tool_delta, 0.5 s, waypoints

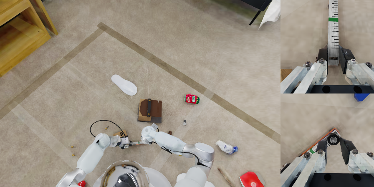R 74 1486 288, 0 100 3, 83 2 -56, 22. L -34 1514 276, 67 74 7, 12 -1 -99, 18. Camera 1531, 2 90 43, 100 -2 0

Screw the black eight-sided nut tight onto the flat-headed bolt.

R500500500500500516478 L500500500502500500497
